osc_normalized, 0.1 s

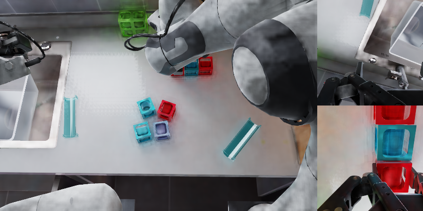R 493 9 34, -1 0 -100, -100 -1 1, 45. L 349 402 314, 27 11 -96, -39 92 0, 88. Camera -2 2 912, 37 7 -92, 2 -100 -7

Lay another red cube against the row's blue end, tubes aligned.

[0.005, -0.005, 0.000, 0.001, -0.007, 0.001, -0.61, 0.000, 0.000, 0.000, 0.000, 0.000, 0.000, -1.00]
